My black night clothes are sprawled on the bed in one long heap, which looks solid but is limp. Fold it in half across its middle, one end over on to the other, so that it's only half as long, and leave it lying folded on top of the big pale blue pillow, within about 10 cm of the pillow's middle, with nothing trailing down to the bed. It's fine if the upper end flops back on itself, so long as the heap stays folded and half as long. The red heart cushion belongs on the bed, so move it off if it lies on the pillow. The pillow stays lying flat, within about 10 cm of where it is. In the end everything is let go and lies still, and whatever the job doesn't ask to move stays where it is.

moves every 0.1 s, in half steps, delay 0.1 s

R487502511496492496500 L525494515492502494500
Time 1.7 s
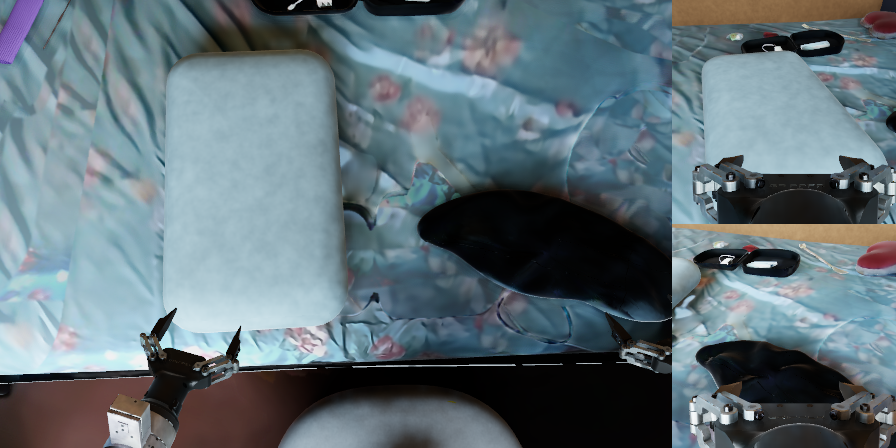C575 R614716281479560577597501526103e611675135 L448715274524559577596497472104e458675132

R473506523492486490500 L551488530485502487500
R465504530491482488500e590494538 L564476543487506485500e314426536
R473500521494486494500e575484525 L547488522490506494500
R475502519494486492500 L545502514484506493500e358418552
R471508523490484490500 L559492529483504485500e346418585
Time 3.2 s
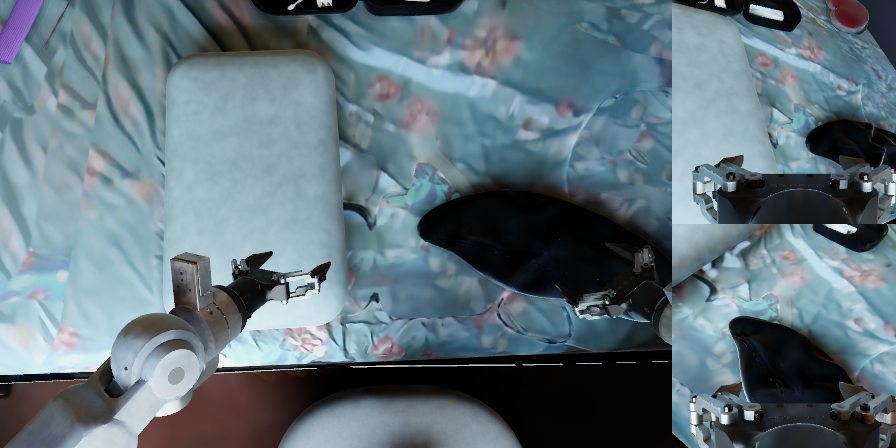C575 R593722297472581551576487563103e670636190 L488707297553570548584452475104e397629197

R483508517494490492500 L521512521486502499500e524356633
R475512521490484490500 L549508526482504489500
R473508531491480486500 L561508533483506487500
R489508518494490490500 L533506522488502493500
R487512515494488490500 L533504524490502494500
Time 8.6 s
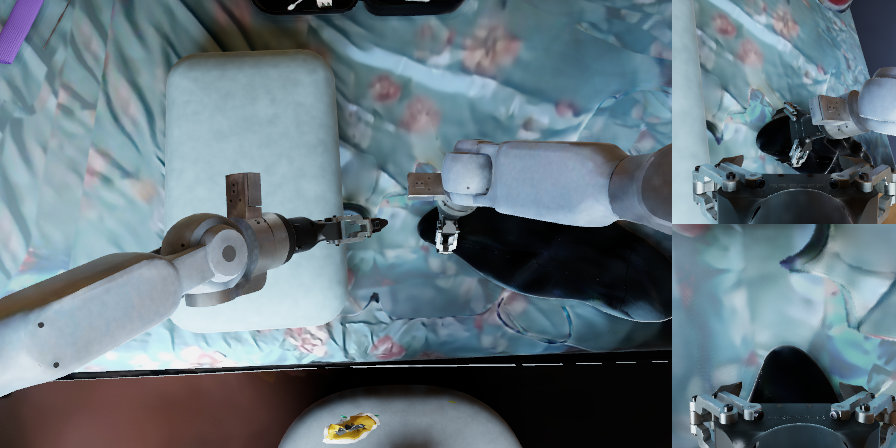C575 R549771321500600500506500600103e594621289 L508709308566568530574435484104e407602239

R498508502e510514500
Re512508499
hold
R496498502
R496498502
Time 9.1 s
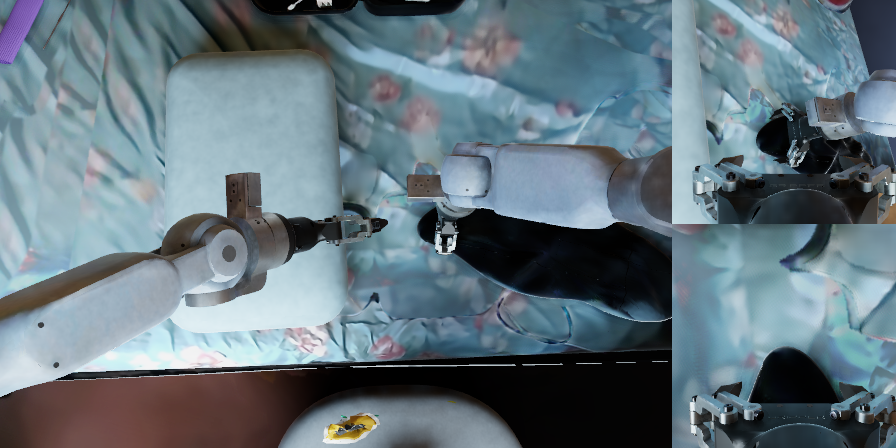C575 R549772321500600501506499600103e595623289 L508709308566568530574435484104e407602239

hold
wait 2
R500504500
R500510500
R500514498
R500508498
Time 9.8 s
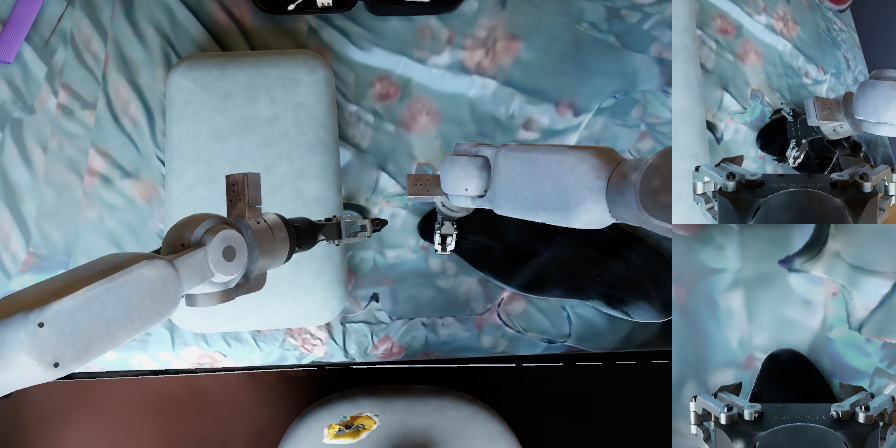C575 R549773321500600500506500600103e594624289 L508709308566568530574435484104e407602239

R500508500
R500512502
R500514500
R502510500
R502510502e508514498
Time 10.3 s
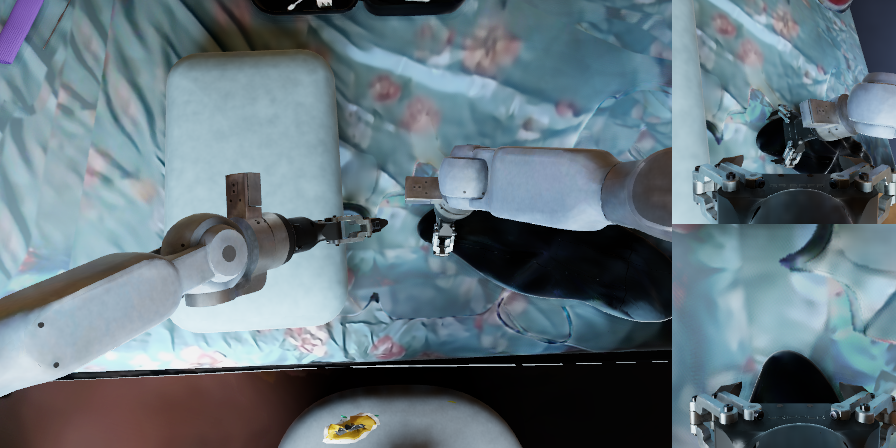C575 R549776321500600501506499600103e594626289 L508709308566568530574435484104e407602239

R502512502e508516498
R500514498
R500500500
R500500500
hold
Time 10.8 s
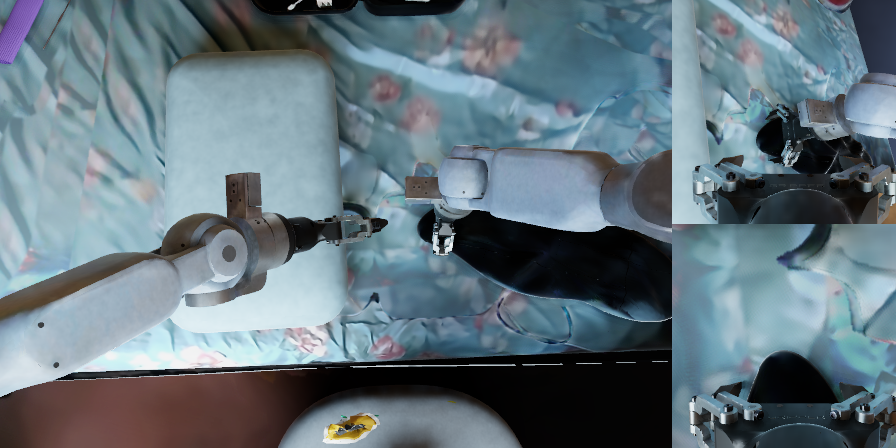C575 R549776321500600501506499600104e595627289 L508709308566568530574435484104e407602239

hold
R500488500500500500481
R500474500500500500481
R500480502500500500460
R500492502500500500460
R500500498500500500460
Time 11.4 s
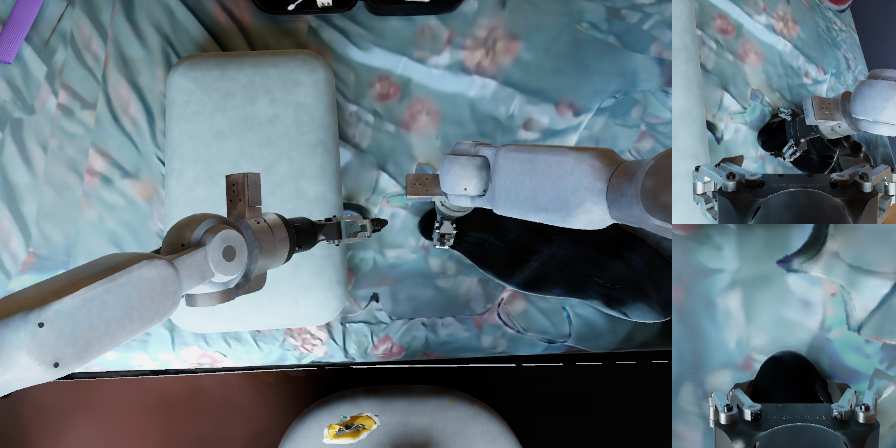C575 R549773322500600501506499600060e596625289 L508709308566568530574435484104e407602239

R500500500500500500460
R500500498500500500460
R500500498500500500460
R500500498500500500460
R500500500500500500460
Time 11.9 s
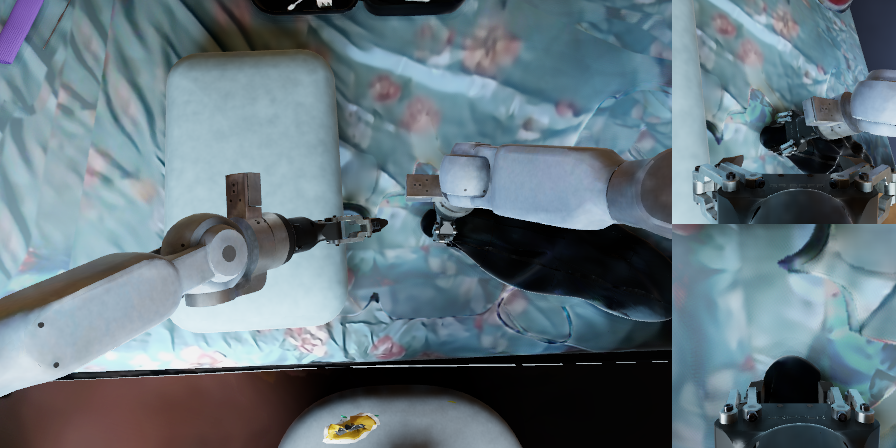C575 R549773321500600501506499600053e596624289 L508709308566568530574435484104e406603236

hold
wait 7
R506474506498502504490 L485494485498488492500
R511448513496502506490 L469488471497474482500
R515432521496502506490 L464486458495470478500
R511432521496502508490 L468484457495472476500
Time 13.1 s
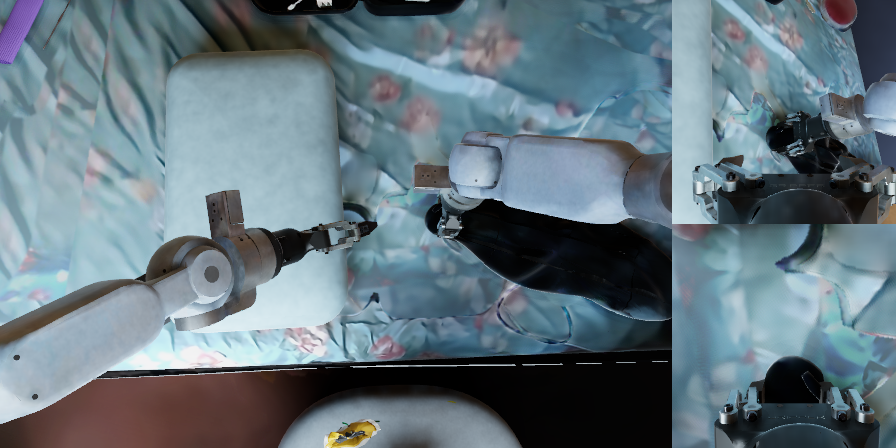C575 R550765323497600497507503600051e599619288 L502707303568562539569428496104e401610223

R513434521496502508490 L470482461497470476500
R515434521496502506490 L468484463497470478500
R513434521496502506490 L474482463497472476500
R513434523496502508490 L477480467497470476500
R513434523498502508490 L489484475497470476500
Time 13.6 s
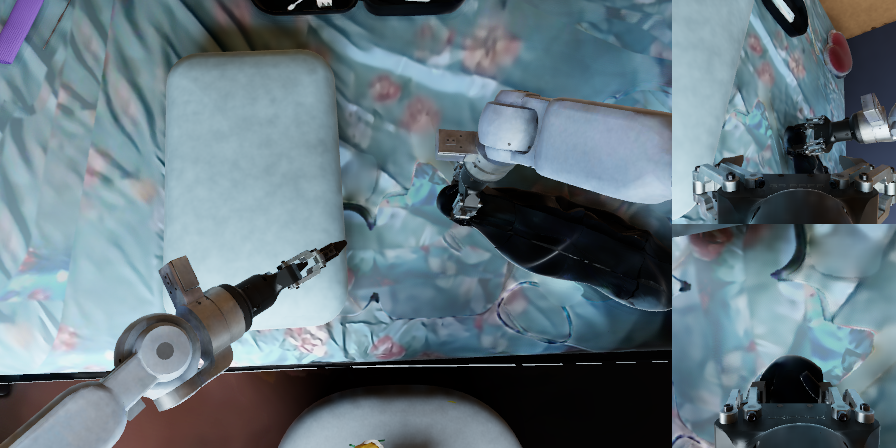C575 R553749326490599491509510599050e605609286 L494705293566551555552416515104e395632192

R515432525498502506490 L499488480497472476500
R513434521496502506490 L531506487503482484500
R513436523496502508490 L560518495510492492500
R511458519 L550516490
R505484512 L548516496502500498500
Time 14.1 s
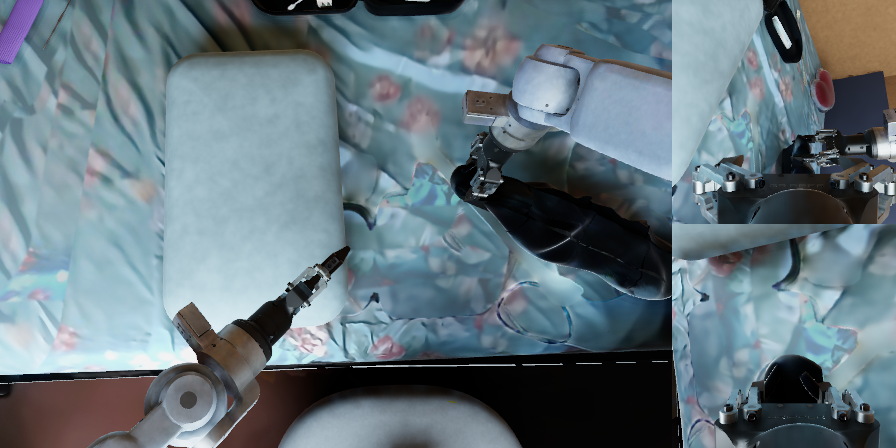C575 R556734331484598488511514599049e609602283 L502707291563541567539410518104e399648182

L560518511506498498500
L576518511508498496500
L550510510506498496500
L548512510504498494500
L555520515506496498500
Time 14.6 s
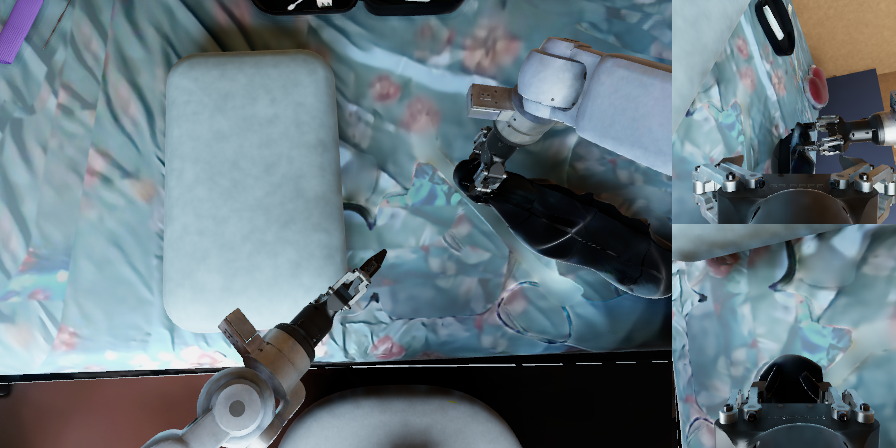C575 R556734331484598488510514599049e609602283 L514711293562536570538408514104e406666183

L570524511506496496500
L548514506
L546518508504498496500
L555522515508496498500
L570528511506496496500
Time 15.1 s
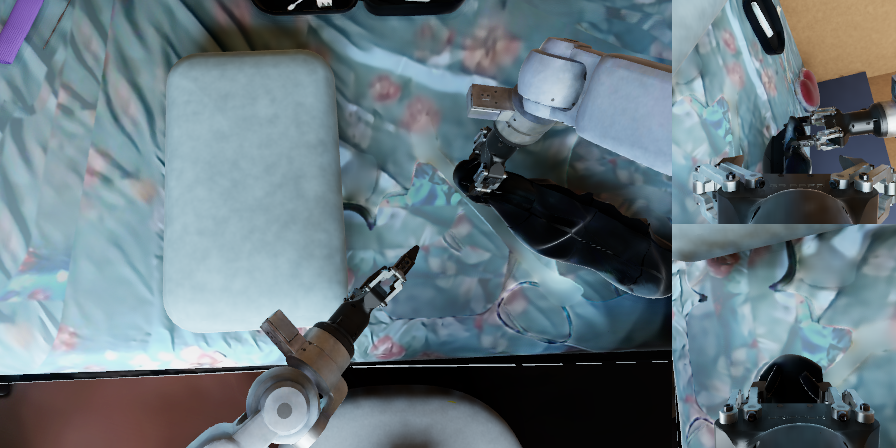C575 R556734330484598488510514599049e609602283 L529716296560530574535407509104e418684183

L546518506
L544520506502498498500
L555522513506498498500e564550499
L566526509506498498500e572552497
Re492492500 L544520508
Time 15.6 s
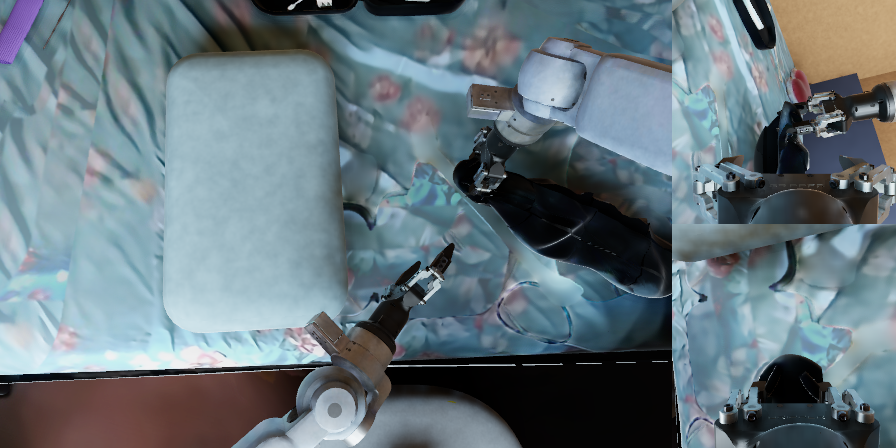C575 R556734331484598488510513599049e609602283 L543721299559525577534406505104e432697184

Re492492500 L536518506502498498500
L534514508504498498500
L536516504
L528512505504498498500
L522508505
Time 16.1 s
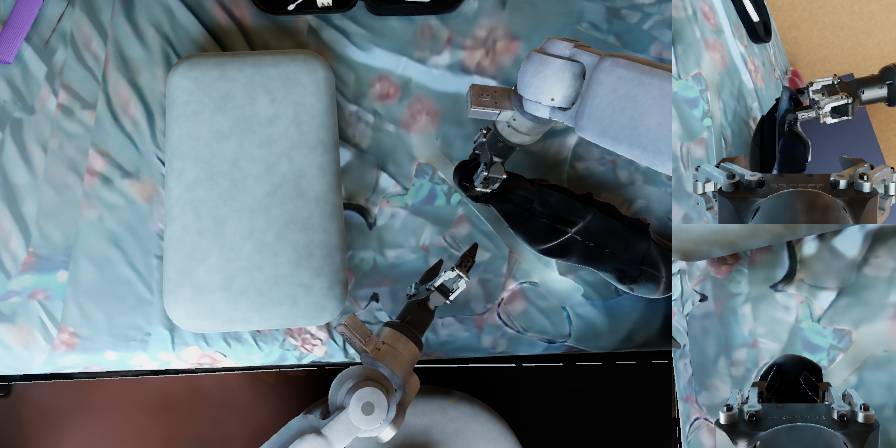C575 R556733330484598488510514599049e608601283 L551724300558522578532405503104e441703185

L518510503
L512504505
L512504503
L512504503502500500500
L512506503
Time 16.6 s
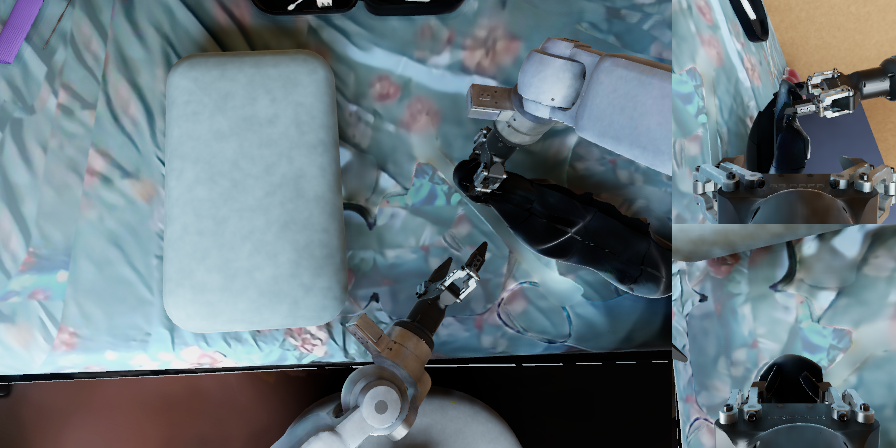C575 R556733330484598488510514599049e608601283 L555725301558521579532405502104e445705186

L510506502
L508502502e512504495
Le510502492
hold
hold
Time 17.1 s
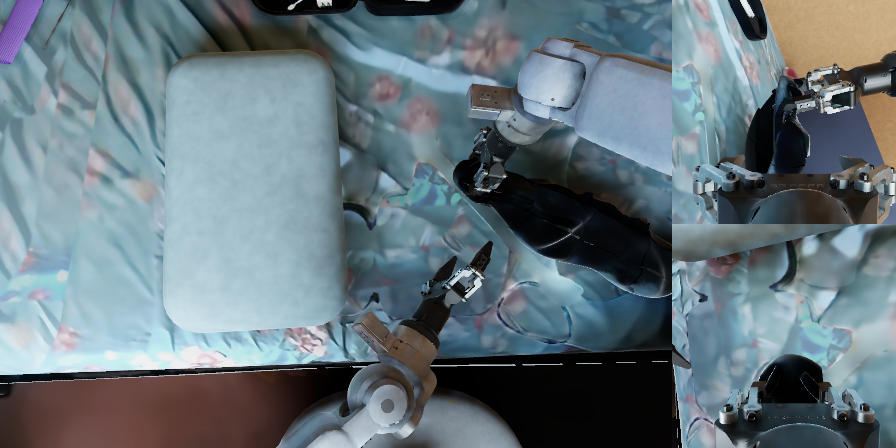C575 R556733330484598488510514599049e608601283 L557726301558521579532405502104e448706186

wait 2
L517508521
L536514544500498500500
L532510543
L534514542
L540520550
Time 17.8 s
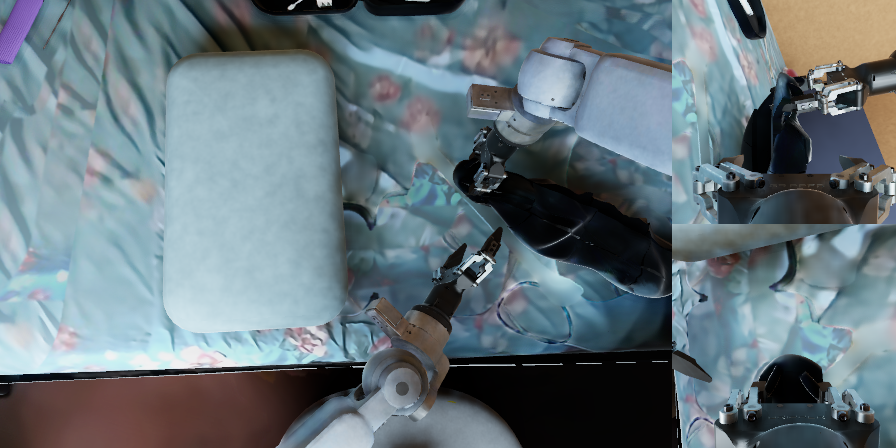C575 R556733330484598488510514599049e608601283 L563729309557521579532405502104e455709192

L534514542
L528512539
L530516543
L523508529e510502544
L517508525e502498546
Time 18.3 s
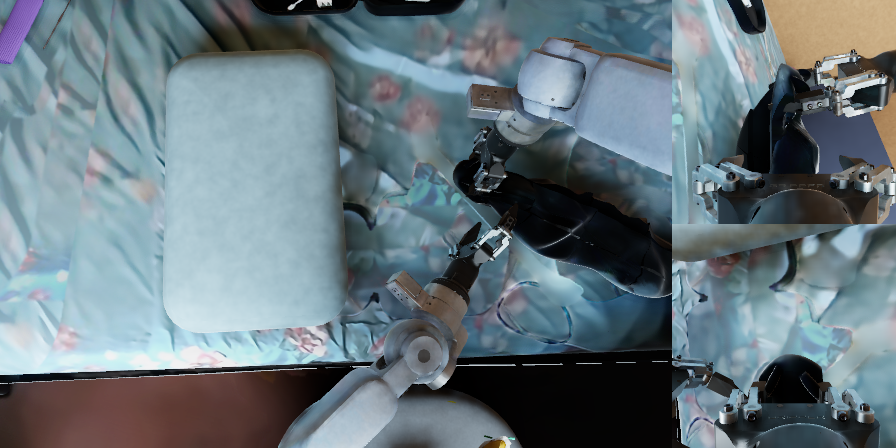C575 R556733330484598488510514599049e608601283 L571731319557521579531405502104e464712201

L519510529
L521508531
L513504517
L509504512e494496534
L511506515e492494540
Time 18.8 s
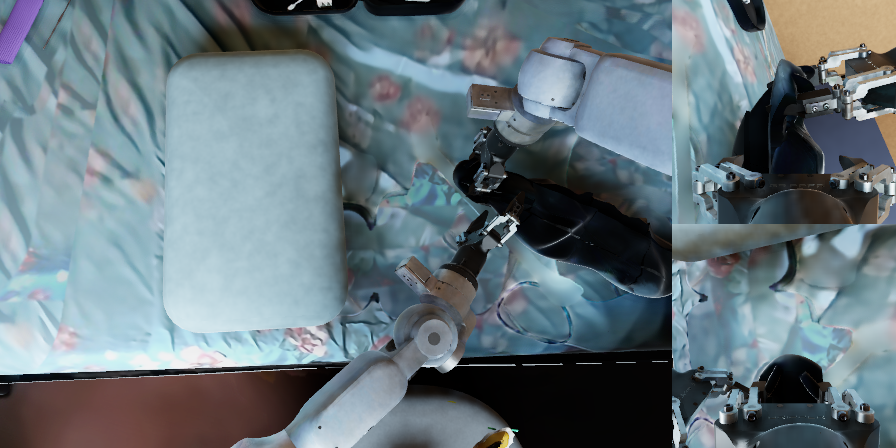C575 R556733330484598488510514599049e608601283 L575733324557521579531405503104e466712208

L509504516
L507504512
L508502510
L508502510e495494532
L508502510e490492536
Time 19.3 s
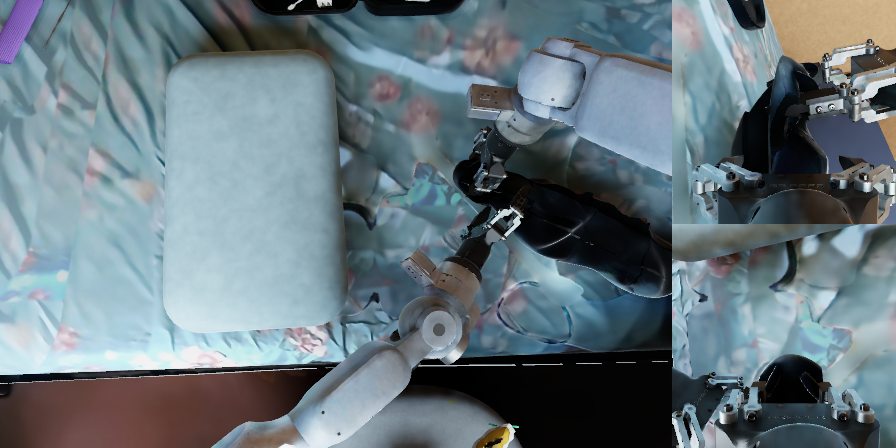C575 R556733330484598488510514599049e608601283 L577734328557521579531405503104e466711214

L508502510
L504502506
L502500502500498500460
L502498500500498500460e493496512
L502500498500500500460e491496514
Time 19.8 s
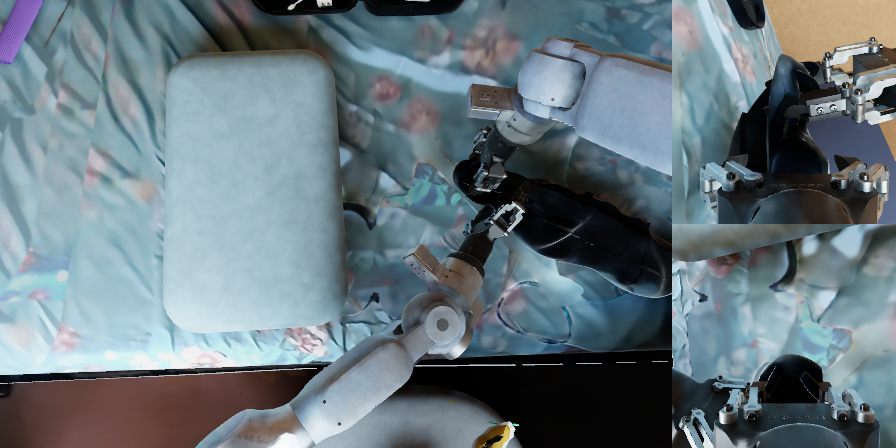C575 R556734331484598488510513599049e608601283 L578734329557521580532405502070e465710218

L498502500500502502460
L496504500500500502460
L496506502500498502460
L496506502498498500460
L496504502498500500460
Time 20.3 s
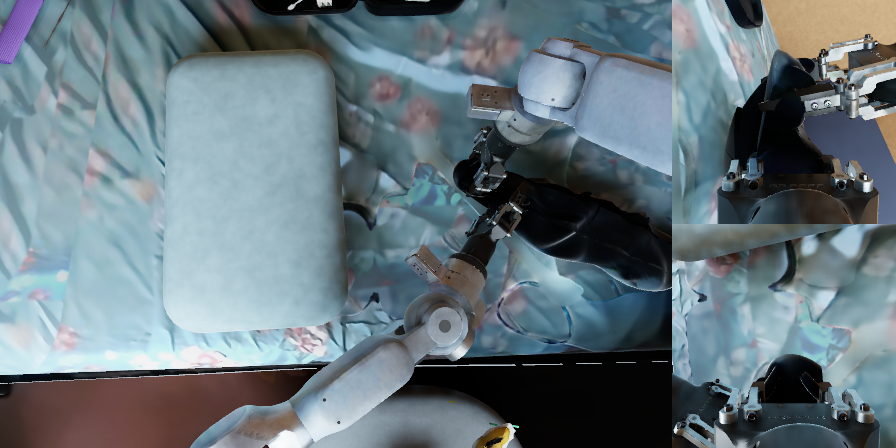C575 R556734331484598488510513599049e608601283 L578734329557521579532405502054e464710219

L496504502500500500460
L496504502
L496504502
L496504502
L496504502
L496504502
L496504502
L496504502
L496504502
L496504502
L496504502
L496504502
L496504502
L496504502
R500500500500500500524 L496504502
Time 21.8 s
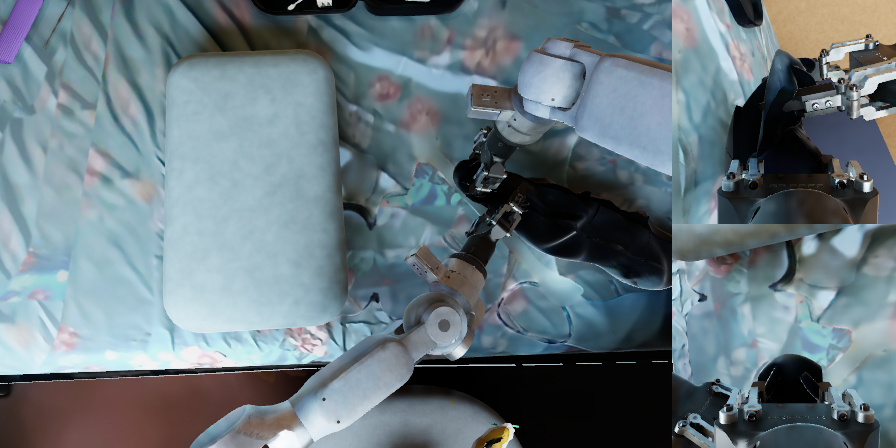C575 R556734331484598488510513599049e608601283 L578734329557520579532405501053e464710219

R500500500500500500524 L496504502
R500500500500500500521 L496504502
R502500502502500500507 L502496500
L506490498
L506490498
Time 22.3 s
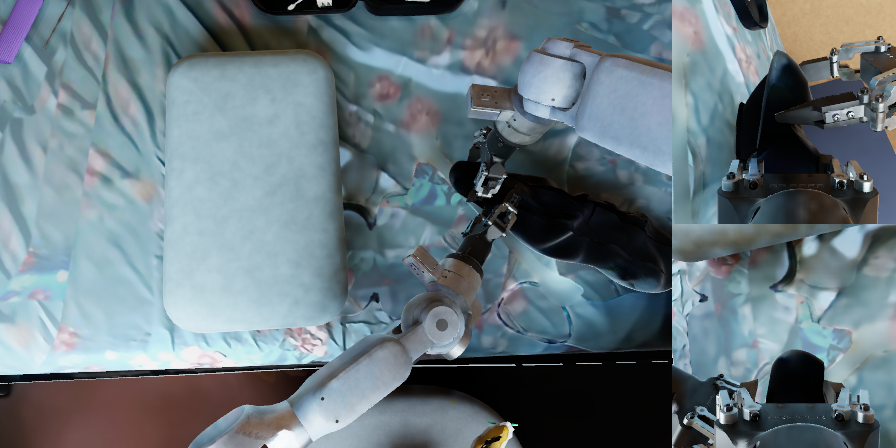C575 R556733330484598488510513599071e608600283 L577736329557522580533406503053e464710219

L506490498
L504492498
R502472504 L504494500
R502442508
R503432514
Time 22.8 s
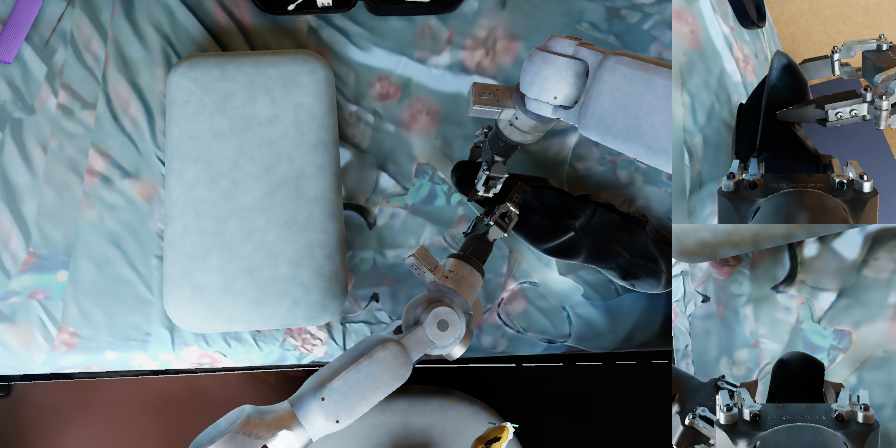C575 R556728331484598488510513599071e610598281 L577735329557521580532405502052e464710219

R510434508502502504500 Le489492518
R516432501504504508500 Le485492523
R518430501506504510500
R520434493507504514500
R527436485507504518500 L498504500
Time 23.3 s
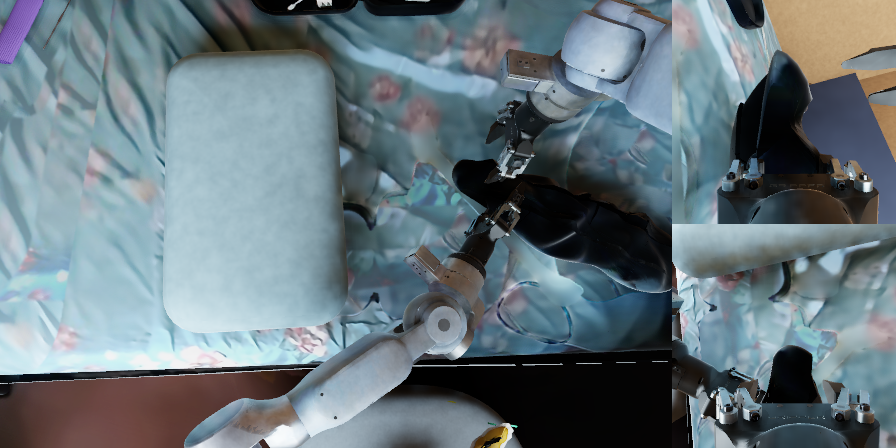C575 R561709332474596494513510599071e620588273 L578734329557521579532405502052e462709222

R531436483507506518500
R519460489506504510500 Le487490521
R525468483505504512500 Le485490523
R535462474507504518500
R549456474509508518500
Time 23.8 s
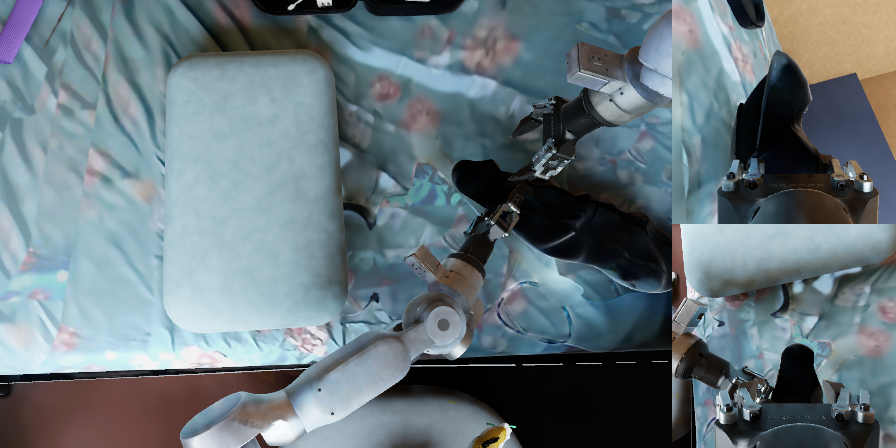C575 R568698329462592501516506599071e636585260 L578735329557521579532405502052e460707224

R543466468507508518500 L478480505502500508490
R548474464507508518500 L457458512505500514490
R552478460507508518500 L449438520507500514490
R529486473505504512500 L471456513506500508490
R531488473503506512500 L471456511506502508490
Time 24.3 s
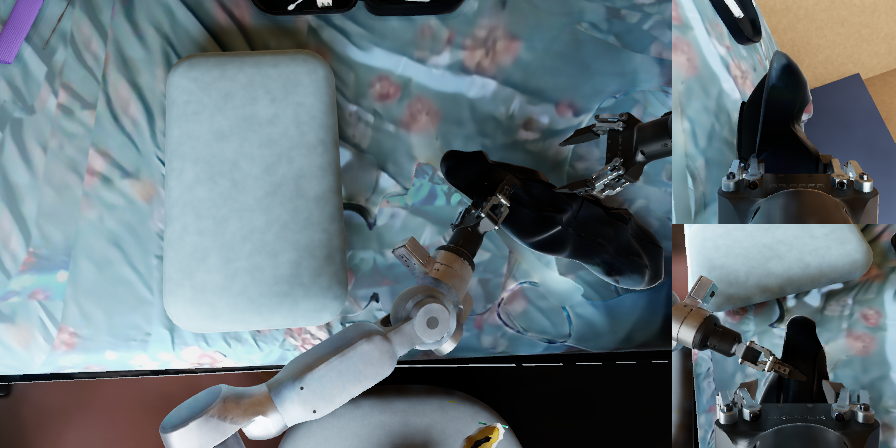C575 R580690321448585510522502597071e656590238 L569726332555524580542409499052e452704228

R546484464505508516500 L459454512505502514490
R558484459507510520500e571570395 L449440518507500516490
R531488471505504514500e545554430 L471454513506500508490
R529486473505504514500 L473452511506500508490
R543480468507506516500 L463448510505500512490
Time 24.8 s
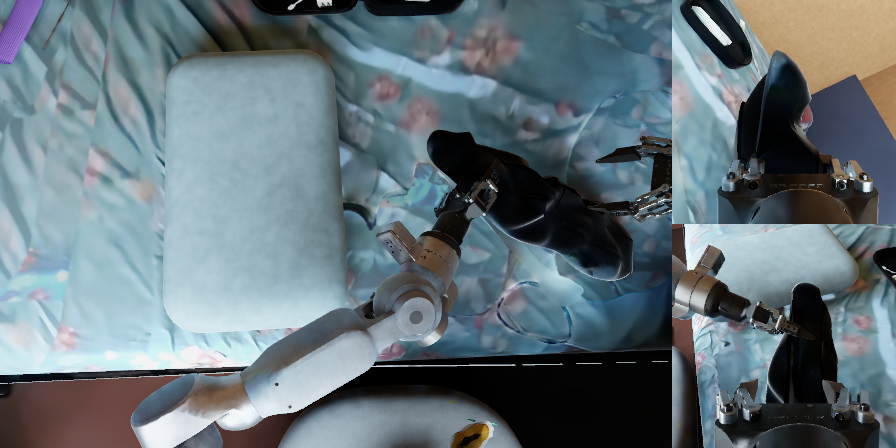C575 R592686313437576518528500596071e668605219 L559716334552528581553415495052e445699232

R554484462507510518500 L455432514509500514490
R531484475505508514500 L472450509506500508490
R504488494504502508500 L476448507504500508490e484486509
R498492502 L470442507503500512490e483484511
L465428510507500512490
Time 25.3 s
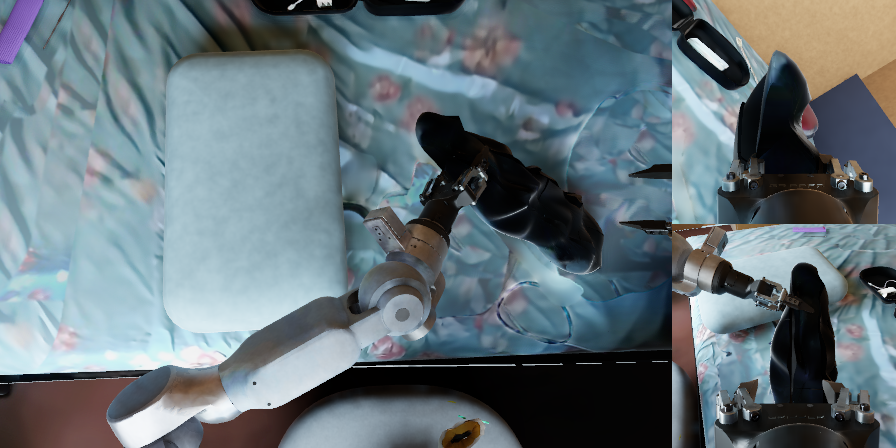C575 R598684309433570523531500595071e673621206 L550703337549530582562422491052e439694236

L468426509507500512490
L472424505507500512490
L474422505505500512490
L476422503505498512490e497482524
L476418503507498512490e501486522
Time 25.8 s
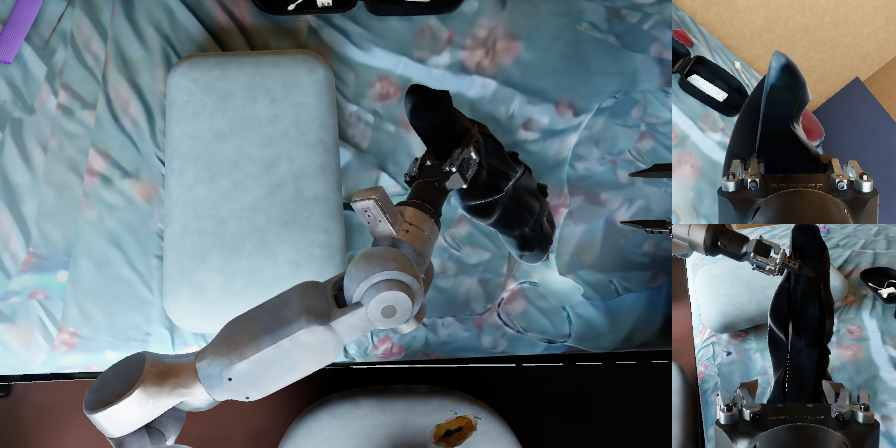C575 R598684309433570523531500595071e673621206 L542686338543533584573432489052e436689241

L480420501506500510490
L488444501504500506490
L486442501506500506490
L482438501504500510490
L476420503507500512490
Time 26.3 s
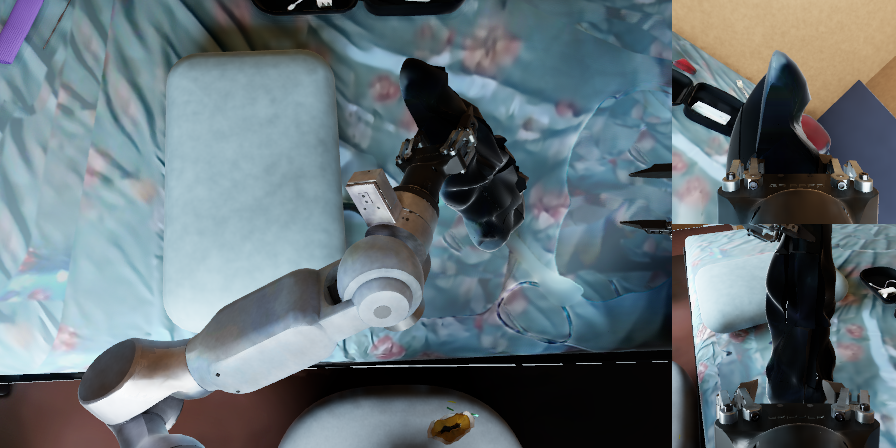C575 R598684309433570523531500595071e673621206 L538673339540535585578439488052e436685246

L486444503506500506490e503486520
L486446501504500506490e505488518
L482440499504500510490
L476420503507500512490
L486446501506500506490
